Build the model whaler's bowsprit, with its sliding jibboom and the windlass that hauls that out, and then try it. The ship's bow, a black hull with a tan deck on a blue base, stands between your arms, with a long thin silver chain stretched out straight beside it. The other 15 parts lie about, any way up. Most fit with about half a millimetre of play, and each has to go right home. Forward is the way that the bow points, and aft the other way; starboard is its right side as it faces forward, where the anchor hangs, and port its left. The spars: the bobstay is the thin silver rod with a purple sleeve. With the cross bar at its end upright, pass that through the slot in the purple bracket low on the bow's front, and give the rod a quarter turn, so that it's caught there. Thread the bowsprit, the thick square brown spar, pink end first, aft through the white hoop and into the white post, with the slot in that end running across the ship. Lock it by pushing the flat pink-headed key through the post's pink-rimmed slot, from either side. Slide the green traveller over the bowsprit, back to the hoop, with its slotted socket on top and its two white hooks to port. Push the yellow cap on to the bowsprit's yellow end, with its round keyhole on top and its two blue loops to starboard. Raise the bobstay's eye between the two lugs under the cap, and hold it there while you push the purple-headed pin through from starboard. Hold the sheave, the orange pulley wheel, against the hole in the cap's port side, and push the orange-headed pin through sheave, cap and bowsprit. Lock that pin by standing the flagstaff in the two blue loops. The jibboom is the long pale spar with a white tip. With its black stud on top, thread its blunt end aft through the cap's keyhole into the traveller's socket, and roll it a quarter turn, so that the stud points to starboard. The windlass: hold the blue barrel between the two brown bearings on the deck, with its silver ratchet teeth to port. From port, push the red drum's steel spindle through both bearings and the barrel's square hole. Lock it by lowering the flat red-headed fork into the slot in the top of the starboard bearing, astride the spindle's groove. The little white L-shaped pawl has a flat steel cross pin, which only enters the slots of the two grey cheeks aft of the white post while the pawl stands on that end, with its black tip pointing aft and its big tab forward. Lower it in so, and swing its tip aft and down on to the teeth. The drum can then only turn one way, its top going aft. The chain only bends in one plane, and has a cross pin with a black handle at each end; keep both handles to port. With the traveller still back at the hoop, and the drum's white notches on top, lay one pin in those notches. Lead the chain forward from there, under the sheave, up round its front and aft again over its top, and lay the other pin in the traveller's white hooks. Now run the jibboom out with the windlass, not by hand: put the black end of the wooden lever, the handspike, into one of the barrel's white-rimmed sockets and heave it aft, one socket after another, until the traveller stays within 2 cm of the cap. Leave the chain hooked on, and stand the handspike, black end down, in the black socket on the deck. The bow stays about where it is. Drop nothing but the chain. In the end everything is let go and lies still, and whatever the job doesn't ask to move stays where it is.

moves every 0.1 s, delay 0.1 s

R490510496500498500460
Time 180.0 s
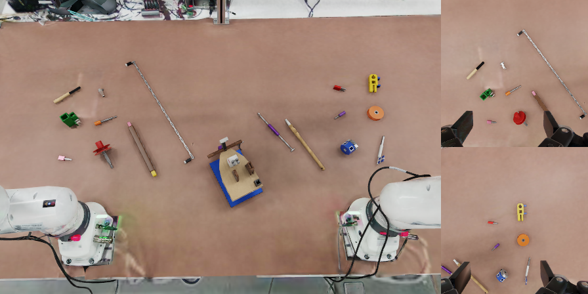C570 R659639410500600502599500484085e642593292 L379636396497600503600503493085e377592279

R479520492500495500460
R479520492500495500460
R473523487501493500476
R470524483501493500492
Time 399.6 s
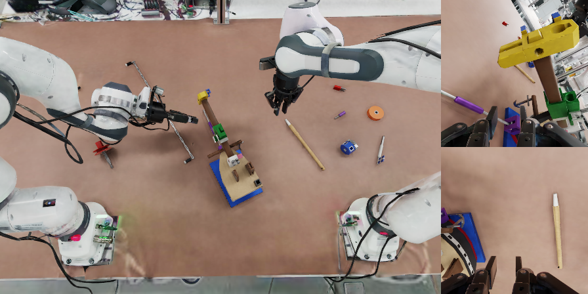C570 R552711356499592460592516535025e620597298 L477728356594535497528420447029e381603308

R464534510487504520500
R464531511489505521500
R463530511491507522500
R463529510493507523500
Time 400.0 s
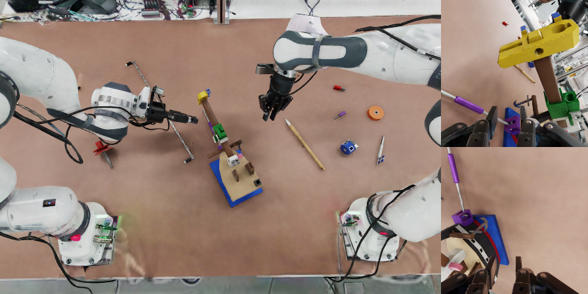C570 R543721355478582448588540527025e617601307 L477728356594535497528420447029e381603308

R463529508496508523500
R465530505497509523500
R467530503500510522500
R469530501501510522500
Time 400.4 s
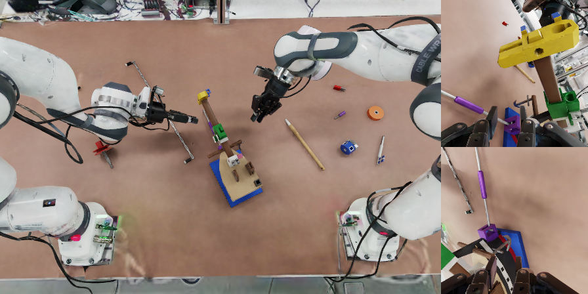C570 R532729357454571447577562516025e615606314 L477728356594535497528420447029e381603308

R470529501503511521500
R471528500505512520500
R471528500507513519500
R470527498508514518500
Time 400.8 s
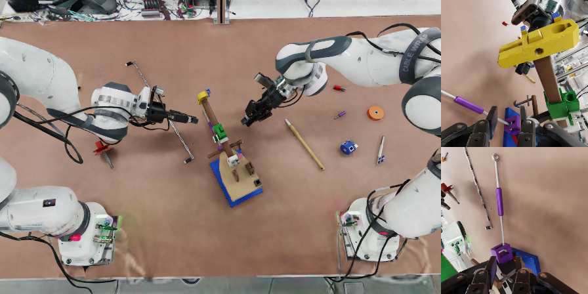C570 R521737357430558459560580509025e614610320 L477728356594535497528420447029e381603308

R468525495508512515500
R469523494506510511500
R471519494505507508500
R474515496503504505500
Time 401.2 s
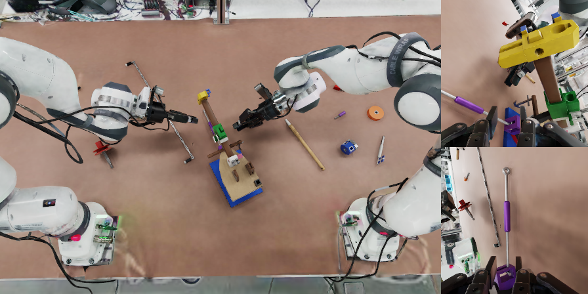C570 R514743355419550471550586509025e612613323 L477728357594535497528420447029e381603308

R477512497501502503500
R478510500
R478509502
R479509503
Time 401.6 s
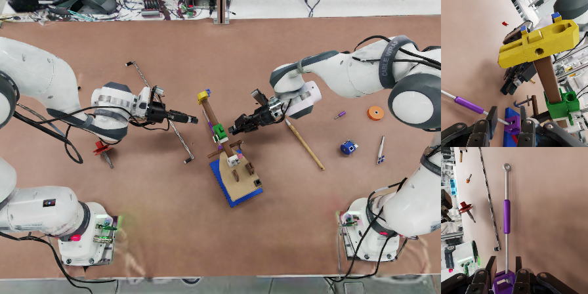C570 R509747353417549473548587509025e610616325 L477728357594535497528420447029e381603308

R480509502
R480509502
R481509502
R481509502
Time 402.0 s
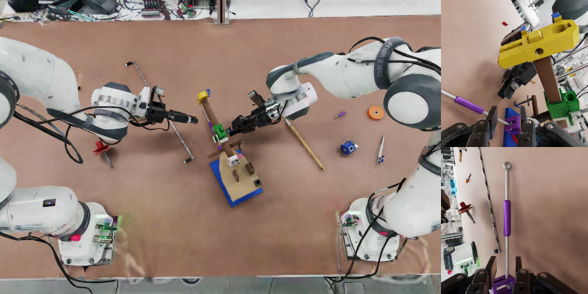C570 R507748352417549473548587509025e609617325 L477728357594535497528420447029e381603308

R484508503
R486506503
R488505504
R489504504
